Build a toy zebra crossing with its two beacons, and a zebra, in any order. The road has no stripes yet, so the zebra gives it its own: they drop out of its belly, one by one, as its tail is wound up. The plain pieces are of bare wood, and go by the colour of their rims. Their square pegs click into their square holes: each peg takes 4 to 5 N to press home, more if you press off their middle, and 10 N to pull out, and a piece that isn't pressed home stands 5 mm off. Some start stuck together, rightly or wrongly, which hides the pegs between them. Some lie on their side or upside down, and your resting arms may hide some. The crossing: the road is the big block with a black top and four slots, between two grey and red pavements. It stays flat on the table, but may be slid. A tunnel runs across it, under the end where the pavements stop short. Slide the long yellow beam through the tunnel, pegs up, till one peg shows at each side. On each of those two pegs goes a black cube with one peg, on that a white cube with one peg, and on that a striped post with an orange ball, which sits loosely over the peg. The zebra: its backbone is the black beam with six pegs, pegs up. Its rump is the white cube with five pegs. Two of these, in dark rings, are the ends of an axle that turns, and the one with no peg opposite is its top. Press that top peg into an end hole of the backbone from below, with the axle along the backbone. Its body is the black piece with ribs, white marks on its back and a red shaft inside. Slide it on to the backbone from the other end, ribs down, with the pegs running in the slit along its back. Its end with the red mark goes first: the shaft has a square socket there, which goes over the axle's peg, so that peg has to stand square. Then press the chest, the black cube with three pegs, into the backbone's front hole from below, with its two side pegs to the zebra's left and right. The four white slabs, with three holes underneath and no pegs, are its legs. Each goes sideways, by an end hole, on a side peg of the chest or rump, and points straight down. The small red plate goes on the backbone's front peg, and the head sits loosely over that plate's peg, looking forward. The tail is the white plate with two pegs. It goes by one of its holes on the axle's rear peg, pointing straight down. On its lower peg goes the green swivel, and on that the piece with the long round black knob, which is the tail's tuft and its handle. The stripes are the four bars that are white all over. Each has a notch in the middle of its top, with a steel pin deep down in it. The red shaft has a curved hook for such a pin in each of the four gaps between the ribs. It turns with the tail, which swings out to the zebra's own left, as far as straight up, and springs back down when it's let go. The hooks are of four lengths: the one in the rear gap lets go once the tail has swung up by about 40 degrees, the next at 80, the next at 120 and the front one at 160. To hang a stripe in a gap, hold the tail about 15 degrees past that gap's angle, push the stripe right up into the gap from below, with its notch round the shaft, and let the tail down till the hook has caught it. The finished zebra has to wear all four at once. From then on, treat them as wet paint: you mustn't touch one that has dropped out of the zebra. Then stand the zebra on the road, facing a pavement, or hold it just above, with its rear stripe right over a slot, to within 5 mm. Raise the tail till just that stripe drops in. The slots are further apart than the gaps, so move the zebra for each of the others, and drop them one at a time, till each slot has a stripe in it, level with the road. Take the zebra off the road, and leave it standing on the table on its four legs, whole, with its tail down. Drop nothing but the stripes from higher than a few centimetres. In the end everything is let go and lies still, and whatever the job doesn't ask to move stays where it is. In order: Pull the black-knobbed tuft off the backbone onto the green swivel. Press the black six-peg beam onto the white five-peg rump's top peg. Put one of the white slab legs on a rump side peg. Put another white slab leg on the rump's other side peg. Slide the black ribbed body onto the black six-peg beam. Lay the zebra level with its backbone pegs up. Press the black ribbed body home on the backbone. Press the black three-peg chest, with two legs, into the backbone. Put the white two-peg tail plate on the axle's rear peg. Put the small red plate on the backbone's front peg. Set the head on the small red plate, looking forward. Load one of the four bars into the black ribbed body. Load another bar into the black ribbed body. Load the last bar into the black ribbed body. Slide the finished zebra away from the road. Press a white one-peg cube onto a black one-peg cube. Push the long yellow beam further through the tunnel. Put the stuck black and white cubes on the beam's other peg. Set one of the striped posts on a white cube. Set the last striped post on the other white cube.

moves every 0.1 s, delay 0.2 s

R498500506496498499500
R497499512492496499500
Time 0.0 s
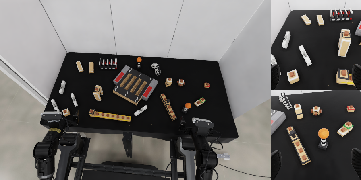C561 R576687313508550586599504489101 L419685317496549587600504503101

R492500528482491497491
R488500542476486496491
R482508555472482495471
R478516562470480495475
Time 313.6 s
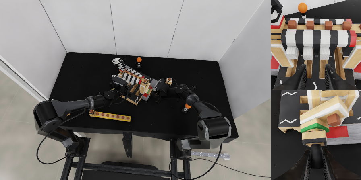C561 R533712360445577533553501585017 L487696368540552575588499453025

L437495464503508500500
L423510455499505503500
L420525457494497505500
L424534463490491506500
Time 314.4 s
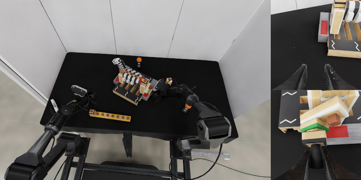C561 R533712360445577533553501585017 L438700349529557577594499465025

L422534473485460499500
L423532469487458498500
L426529463488457498500
L430527459490457497500
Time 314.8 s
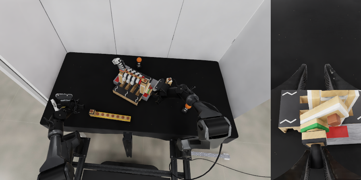C561 R533712360445577533553501585017 L411711341493568573599499511025

L445522463492464497500
L456517468494471498500
L475510481497483498500
L487506490498491499500
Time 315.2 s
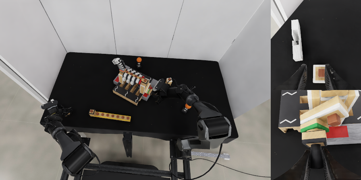C561 R533712360445577533553501585017 L391718330466575557586500551025

L495504496499497499500
L498504498
L499503499
L499503500
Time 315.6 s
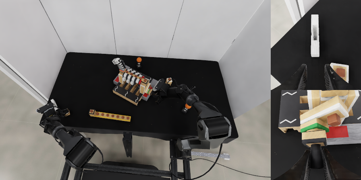C561 R533712360445577533553501585017 L388719327462575554582501557025

L500502500
hold
hold
hold
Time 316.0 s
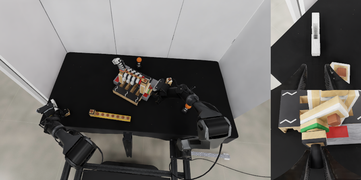C561 R533712360445577533553501585017 L388720327463576553582500557025

L498503502
L497506505
L494511508
L493514511500499500500
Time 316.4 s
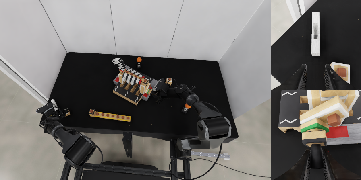C561 R533712360445577533553501585017 L387721328463576553582500557025

L492514511
L492512510
L494510509
L495509508
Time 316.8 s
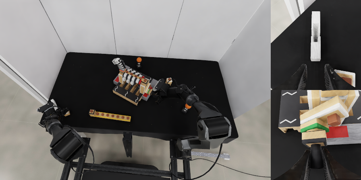C561 R533712360445577533553501585017 L385725331463576553581499558025

L496508507
L497506506499502499500
L499503504
L501500504
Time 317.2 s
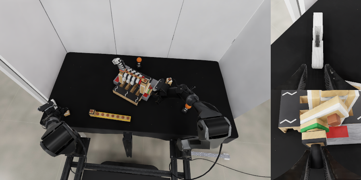C561 R533712360445577533553501585017 L383728332462577551581500559025

L501497505
L501496506502502501500
L501496506502502501500
L500496505
